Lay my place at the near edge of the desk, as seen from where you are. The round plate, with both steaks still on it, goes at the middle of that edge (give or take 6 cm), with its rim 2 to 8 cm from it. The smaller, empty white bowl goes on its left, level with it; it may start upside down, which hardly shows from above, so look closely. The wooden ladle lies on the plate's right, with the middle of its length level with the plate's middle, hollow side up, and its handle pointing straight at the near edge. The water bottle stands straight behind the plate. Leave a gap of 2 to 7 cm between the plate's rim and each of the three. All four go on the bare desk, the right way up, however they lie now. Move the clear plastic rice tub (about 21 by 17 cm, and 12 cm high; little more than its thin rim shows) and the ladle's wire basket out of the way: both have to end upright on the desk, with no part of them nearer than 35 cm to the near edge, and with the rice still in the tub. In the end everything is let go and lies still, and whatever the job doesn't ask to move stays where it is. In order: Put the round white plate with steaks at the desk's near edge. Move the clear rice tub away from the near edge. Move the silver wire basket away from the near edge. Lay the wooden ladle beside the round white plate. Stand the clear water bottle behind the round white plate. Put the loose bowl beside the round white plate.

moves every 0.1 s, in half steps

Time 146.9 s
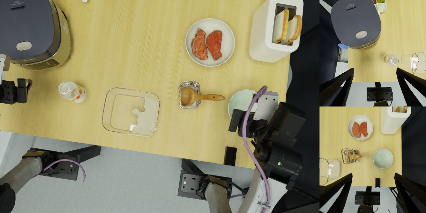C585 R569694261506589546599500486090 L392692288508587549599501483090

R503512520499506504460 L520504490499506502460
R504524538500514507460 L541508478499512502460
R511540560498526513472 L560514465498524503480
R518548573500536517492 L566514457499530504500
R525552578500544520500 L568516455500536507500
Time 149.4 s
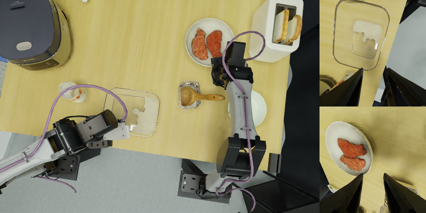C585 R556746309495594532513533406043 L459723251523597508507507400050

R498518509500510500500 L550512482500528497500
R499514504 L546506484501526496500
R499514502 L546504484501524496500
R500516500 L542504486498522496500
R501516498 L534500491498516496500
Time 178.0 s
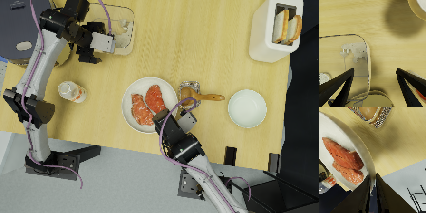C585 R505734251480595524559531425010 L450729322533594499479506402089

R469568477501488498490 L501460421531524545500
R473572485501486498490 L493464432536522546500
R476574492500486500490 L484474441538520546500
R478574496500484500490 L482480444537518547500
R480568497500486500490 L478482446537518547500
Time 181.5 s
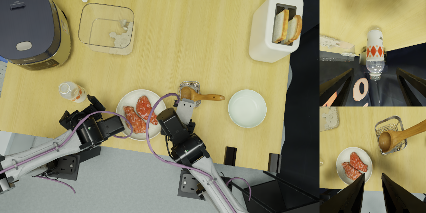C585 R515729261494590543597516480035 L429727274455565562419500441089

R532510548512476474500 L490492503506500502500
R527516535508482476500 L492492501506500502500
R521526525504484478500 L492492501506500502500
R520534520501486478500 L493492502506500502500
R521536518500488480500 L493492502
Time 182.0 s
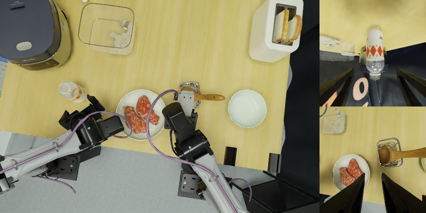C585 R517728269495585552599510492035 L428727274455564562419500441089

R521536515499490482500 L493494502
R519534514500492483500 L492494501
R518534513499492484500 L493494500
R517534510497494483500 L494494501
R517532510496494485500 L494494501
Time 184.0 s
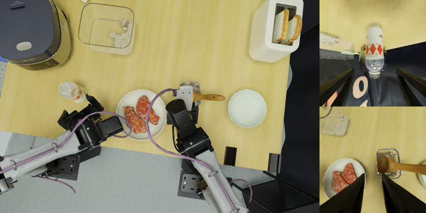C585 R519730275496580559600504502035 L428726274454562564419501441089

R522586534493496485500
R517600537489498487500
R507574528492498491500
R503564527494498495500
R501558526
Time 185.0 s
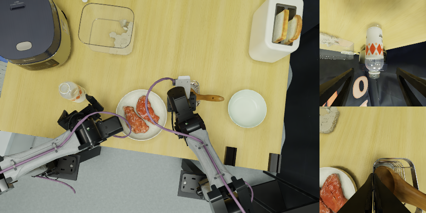C585 R521746287499580560600499503002 L427726274454562563419501441089

R507536490490500497500
R507536490488500496500
R507536490488500496500
R507520490491502496498
R506504492494502495498
R505472496495502496498
R506440502498504496498
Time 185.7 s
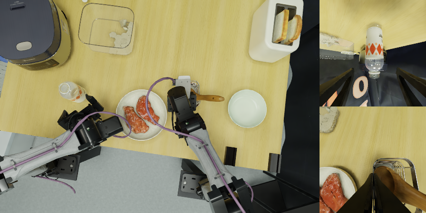C585 R521745287499581559600499503002 L427726274454562563419501441089

R519426524500514497498
R531424545501526498498
R548452560498536496498
R561486562493544492498
R567516561489546492498
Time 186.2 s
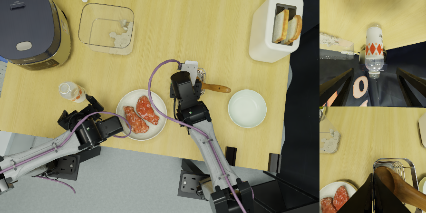C585 R525732299506578562599501490002 L427726274454562563419501441089

R568522560489546492498
R567516564492546494498
R566508569495546494498
R565510570495548494498
R566516566495548494498
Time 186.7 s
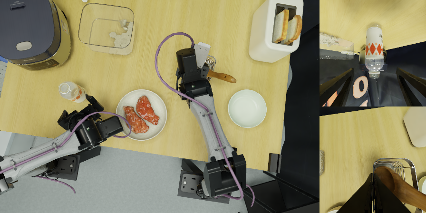C585 R534733314520579557594500466002 L427726274454562563419501441089

R567522561493548492498
R567526557493548492498
R567528557492548491498
R565530550492546491498
R553528529492538491498
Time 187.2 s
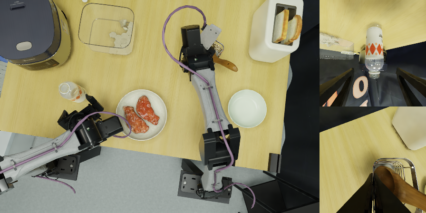C585 R543735330533579552583502444002 L427726274454562563419501441089

R548530516489532492498
R544530508489530492498
R541528512489528492498
R541532508490526490498
R536530499487520491498
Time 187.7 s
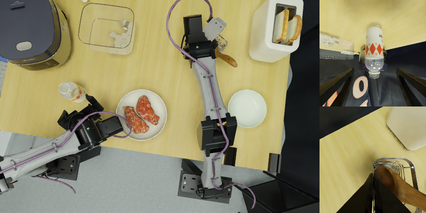C585 R547736336539579547576502434002 L427726274454562563419501441089

R533532492487518491498
R529530491490516490498
R529532494490516490498
R529534494490514490498
R530534497490514490498
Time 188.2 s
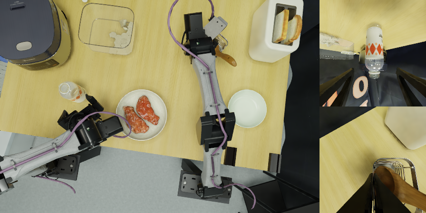C585 R548739338540580544573501431002 L427726274454562563419501441089

R528530493490512490498
R524526491492512491498
R522522487492510491498
R522520487493510490498
R522520487491508488498
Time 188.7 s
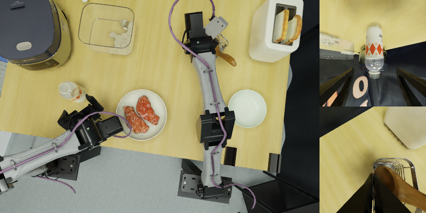C585 R549740338541580544572501430002 L427726274454562563419501441089

R522520487491508488498
R522520487490508490498
R522520487492508491498
R522520487492508491498
R519520487492508491498
R519520487492508491498
R519520487492508491498
R519520487490508490498
R519520487490508490498
R518518489492508491498
R516516489493506492498
R514514491495506494498
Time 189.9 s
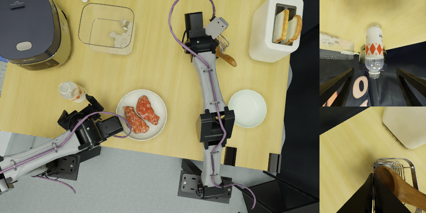C585 R550741338543580542571499429002 L427726274454562563419501441089

R514514491495506494498
R514514491495506494498
R514512491495506494498
R514514491495506494498
R514514491495506494498
R514514491493506492498
R514514491493506492498
R514514491493506492498
R513512492495506494498
R513512492495506494498
R513512492495504494498
R510510493496504495498
R510510493496504495498
R510510493496504495498
R516522489496502495498
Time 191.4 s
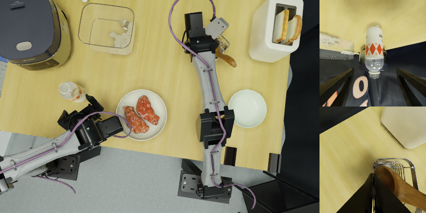C585 R551741337544580541570498428002 L427726274454562563419501441089

R519534484
R519538484495502496498
R516518492
R512510494
R510516490
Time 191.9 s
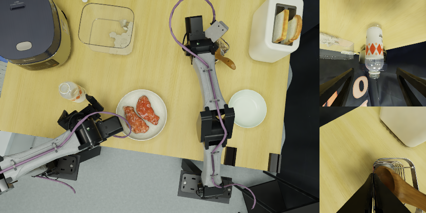C585 R552746336545580540569497428002 L427726274454562563419501441089

R508524489
R508532486494500498498
R506540485490500500530
R506548482487500501530
R504544481487500501521
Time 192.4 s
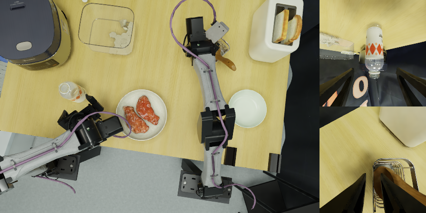C585 R553747336545579541569498427031 L427726274454562563419501441089

R501544481487500501500
R491526476487500501500
R483508470489500502500
R471486459489500502500
R464464451490500500500
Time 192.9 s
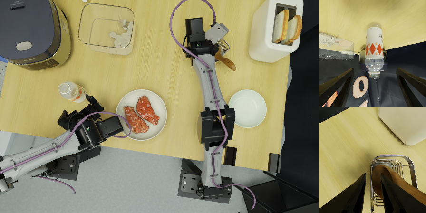C585 R552747334546580538569496427031 L427726274454562563419501441089

R458444446486486499525
R459430445484474498525
R469436447478462496513
R474452448472454497500
R475468449467448498500
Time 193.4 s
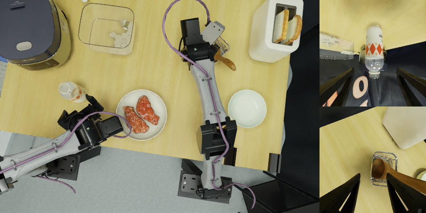C585 R546733329541581542579491439055 L427726274454562563419501441089

R475476447464446498500
R479476447464444498500
R483470445464442498500
R489466447467442498500
R498462449468442499500
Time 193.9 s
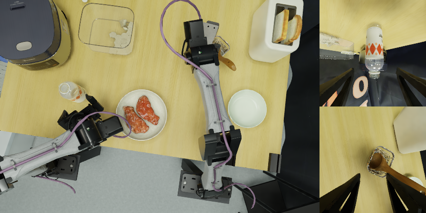C585 R544728323531587539593480469055 L427726274454562563419501441089

R507460450470442500500
R508460452472442501500
R511464451472442501500
R512468449470442503500
R514472451470440503500
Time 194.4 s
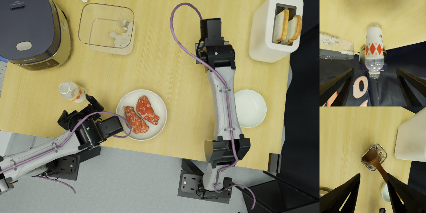C585 R550721318522591535597476501055 L427726274454562563419501441089

R517472450470440503500
R518476451470440503500
R516480455473442503500
R505496459475454504500
R501510461475458504500
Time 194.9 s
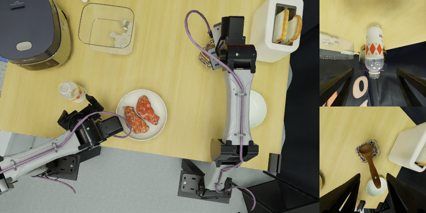C585 R557714313517593531592474530055 L427726274454562563419501441089

R498514466474462505500
R499514472476464505500
R499518474478470506500
R500530473477472508500
R498536476477474508500
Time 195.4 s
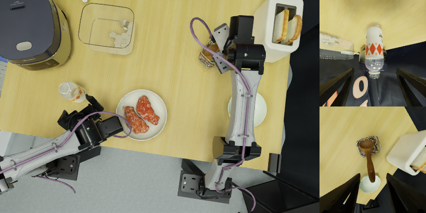C585 R560712311514595528585474546055 L427726274454562563419501441089

R500536480480476507500
R496534482481480509500
R489530484483486510500
R485530487486490509500
R482528487486492509500
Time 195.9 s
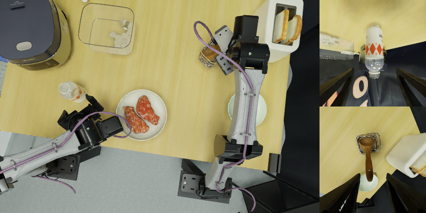C585 R562713310513596526581474553055 L427726274454562563419501441089

R482528487486494509500
R482528487486494509500
R482528487487494511500
R482528487487494511500
R482528487487496511500
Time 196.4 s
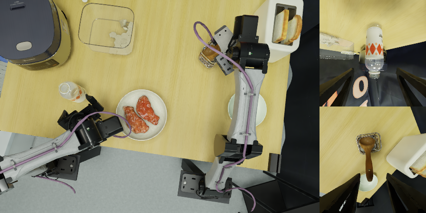C585 R562713310513596526580475554055 L427726274454562563419501441089

R482528487487496511500
R483528485487496511500
R482528487487496511500
R482528487487496511500
R482528487487496511500
R485542484488498509500 L491514516
R484556481491500508500 L483528530
R488574486486500509500 L470546545
R493564502488500509500 L462554554
R495550516491500508500 L467554558
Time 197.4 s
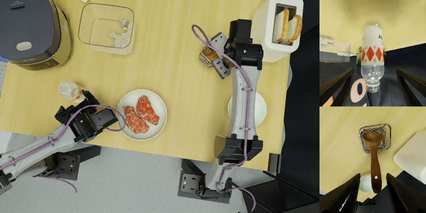C585 R561724308511598517581481556055 L422732280452563562421500439089

R497566515484500508500 L476550559503506500500
R496568512481500509500 L484542553503508500500
R496556505482500507500 L488536546503508500500
R494534495487500508460 L494524535504506498500
R493520490490500507460 L495520526
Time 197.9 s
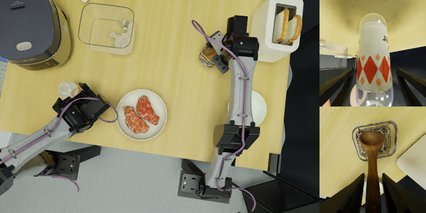C585 R562733312510599512581485557029 L417739287453563562420499440089

R492514487490500507463 L497514518501504498460
R492514487490500507479 L497512510500502500460
R492516487490500507479 L498510506500502500460
R492516487492500507479 L498510503500500500460
R492512487492500507490 L498498503503500500460
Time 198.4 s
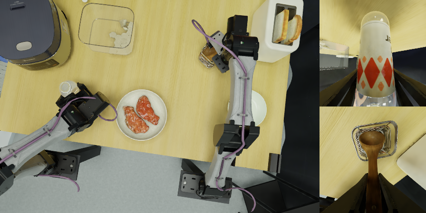C585 R562733312510599511581485557021 L418739289454562564419500442065

R492510487492500507490 L497488500504498501460
R497484480498500506490 L498456503506498502490
R500460473504500505490 L498426506509498502490
R504436464514500505490 L516414512510500500490
R505412456524498505490 L532420514507502500490
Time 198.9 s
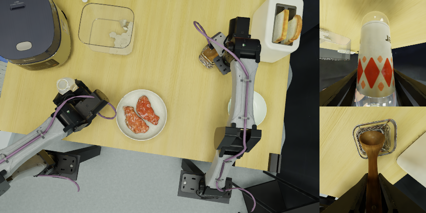C585 R563730309510599513581484556021 L420729291456560566419504442065

R502394460535498503490 L551450515502506504490
R500394470543498502490 L561474518499508504490
R491410471542498504490 L568498523497508508490
R484424468541500505490 L573504526498508506490
R470456460537504510490 L577502527500508503490
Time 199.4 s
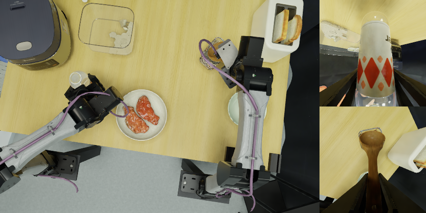C585 R564713300511593535582472550021 L434723295460560569415503448065

R458482452535510513490 L579502528502510501490
R450504450534514518490 L579504528502510501490
R444510458536518519490 L580506529500510503490
R442514465537518520490 L582510530499510504490
R445514467537520520490 L582512530499510504490
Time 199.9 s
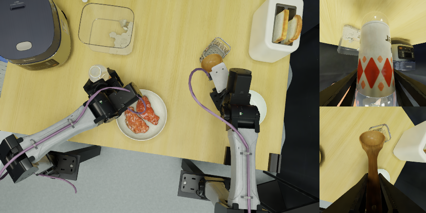C585 R556718285509588547587470539021 L450722300466559573411505454065

R449516468536522522490 L580514529499512504490
R452516467536524522490 L580516529499512504490
R453520466535524523490 L583518529498512506490
R454520464533526522490 L585518530499512504490
R456520465532526521490 L584524527496514505490
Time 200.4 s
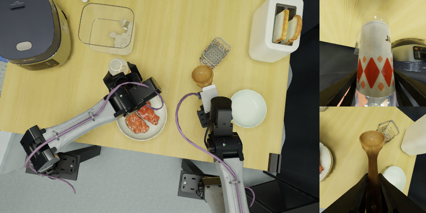C585 R546726273506581559593475525021 L467722306471559576408506461065

R458522466531526523490 L581528525495514506490
R462526464529528521490 L583532526495514506490
R463528463528528523490 L585536526494514505490
R464528461526530522490 L578544523492514507490
R465528460525530523490 L573550519492512507490
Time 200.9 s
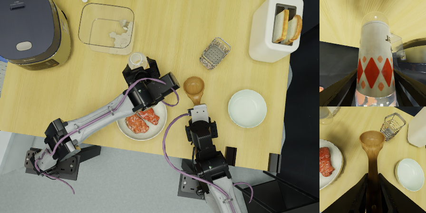C585 R536734262505574567597481513021 L483724312477558578406505468065

R468530459523532522490 L551552512492510507490
R471532459523534522490 L535554506492508507490
R475534459522536521490 L519544501494506505490
R480532463520536520490 L515534503493504502490
R492520477518534516490 L513528502
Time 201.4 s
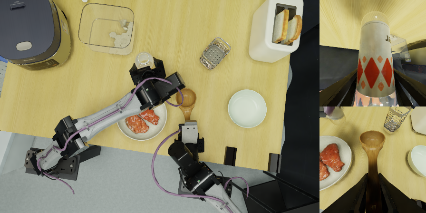C585 R528743251505569572599489503021 L488728312477559578404502470065

R497516483517532515490 L513528502
R501516486515528513490 L510530503
R500522483513524509490 L510530503
R501520486511520508490 L510528503
R503512492510518507490 L510530503
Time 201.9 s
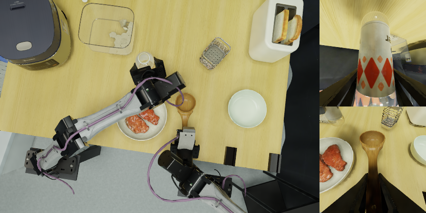C585 R525747248509566574600495492021 L488728312478559577404503471065

R506510495510516507490 L509530502
R506510495509512504490 L509530502
R506514495508510503490 L509530502
R505514494506510502490 L509530502
R504514495504510501490 L509530502
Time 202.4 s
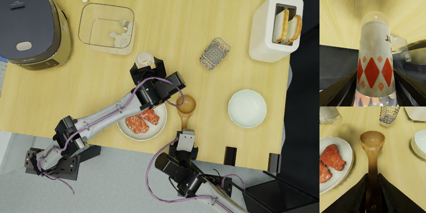C585 R524749246511566575599497488021 L488728312478559577404503471065

R505510496506508502490 L509530502
R507504500507506500490 L509530502
R510502500506506499490 L508526503
R509498502507504500490 L506516502
R509498502506504499490 L506506502
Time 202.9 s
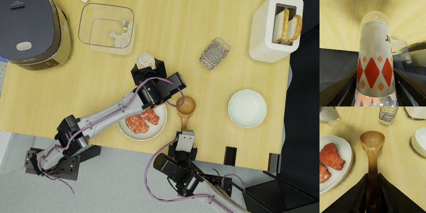C585 R524751246512566574599497487021 L488731312477561576404500471065

R509498502506504499490 L505504504
R509500502506504499490 L505504504
R509500502506504499490 L505504504
R510500500506504499490 L505504504
R510500500504504498490 L505504504
R510500500504504498490 L505504504
R510500500504504498490 L505504504
R510500500504504498490 L505504504
R510500500504504498490 L505504504
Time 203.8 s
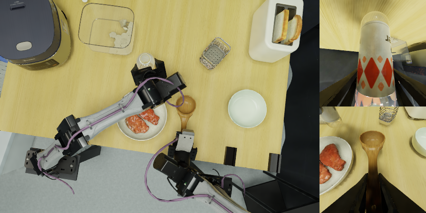C585 R524751246512565575599498486021 L488731312477561576404500471065

R510500500 L505504504
R508502499 L505504504
R506500499 L505504504
L505504504
L503502502
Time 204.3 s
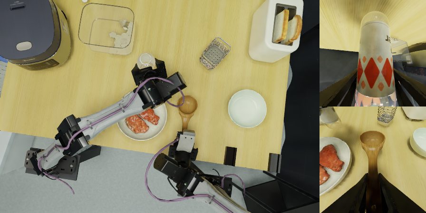C585 R525751246513565575599497485021 L489731312478561576404501472065

hold
hold
hold
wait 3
R499516504 L504514495499500502490
R500530510502500501490 L506530489496502502490
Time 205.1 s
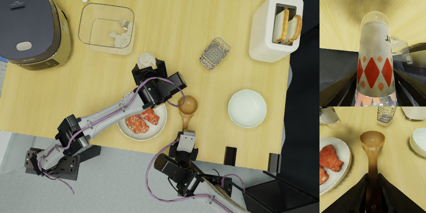C585 R525752246513564576599497485021 L489732313478561576404501472065

R499536512 L504538488
R494532511 L503544490
R487518511504496505490 L500542490
R486510512502496507490 L498534493
R487508511501498506490 L498532493496500502490
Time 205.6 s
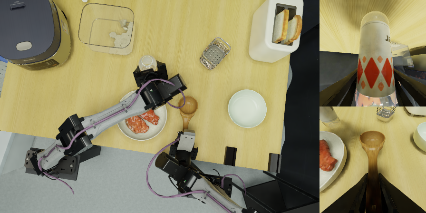C585 R526758246514564576599497484021 L490737312479562576404501472065

R491512506 L496536492495500504490
R492514501497496500532 L494544488491500506526
R494514498496496502532 L492552484487500508526
R493510500496496502526 L491546486488500509523
R496508499 L491538486490500507500
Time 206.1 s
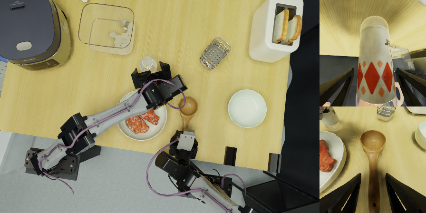C585 R526759247514563576599498484052 L491742311479564574404499473089

R494500491 L493512472492500507500
R491494481496496499500 L496492458494500505500
R492480467 L502474440496498505500
R493468455 L508454429
R500450460494502498494 L507440426
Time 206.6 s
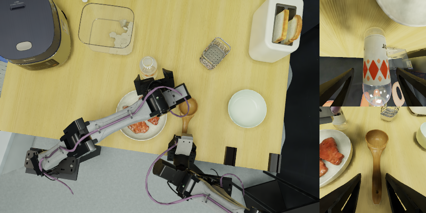C585 R523755242509564576599499489051 L494738303480565573403498475089

R512444464490504493494 L499440427499492504500
R528446489484502488500 L472438447500484503500
R536452509479496482500 L447438464501476498500
R539462524473490480500 L423444483502470497500
R530468530467478478500 L412434498504466491500
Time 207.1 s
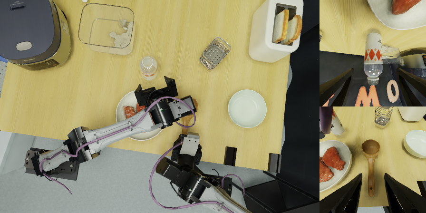C585 R528743244514567573599497483047 L494729294478566572405502468089

R522472534464470478500 L410416508509462482500
R520472537463464480500 L402402515511460478500
R522476541462460484500 L399408515512462477500
R524480542461456486500 L399420515511462478500
R530486540462456487500 L399432515510464480500
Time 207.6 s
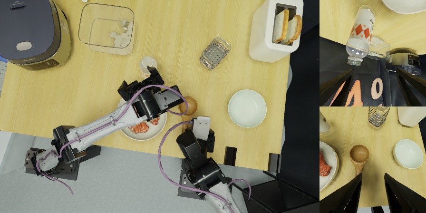C585 R540737253519578560598483491047 L480716298472566569415517450089

R533490537463454490500 L404436519509464477500
R539496531466454492500 L401444519509464477500
R543502526468454493500 L403446518508464476500
R546508519469456495500 L403452518509464474500
R548514513469456495500 L405456517507464473500
